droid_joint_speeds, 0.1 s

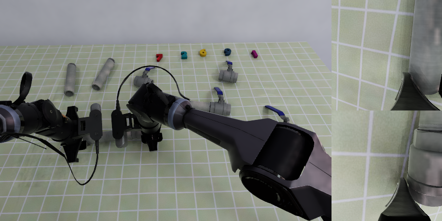R joints 49 139 -116 -12 60 -43, 375 86 24, 33 2 -94, 94 12 33, 43. L joints -1 97 -49 -16 24 97, 352 274 28, 36 -7 -93, -93 -11 -36, 32. Camera 32 38 551, 62 0 -78, -2 -100 -2

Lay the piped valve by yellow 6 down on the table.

[0.00, -0.01, 0.02, -0.02, -0.01, -0.05, 0.70, 0.01, 0.00, 0.00, -0.01, 0.00, 0.03, 0.79]
